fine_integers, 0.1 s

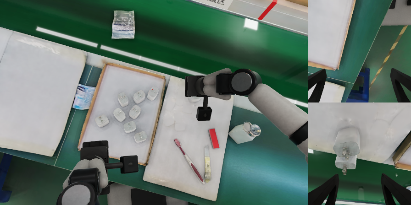R 538 -160 110, 30 -3 -95, 7 100 -1, 59. L 302 179 148, 0 0 -100, -100 1 0, 89. Camera 304 88 796, 26 -13 -96, -10 -99 11
53824,-16016,10970,993,28385,-229,5924,30163,17873,14827,22031,-22363,-28,8903

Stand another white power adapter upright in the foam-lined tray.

55118,-17524,10975,1234,28107,-389,5991,30163,17873,14827,22031,-22363,-28,8903
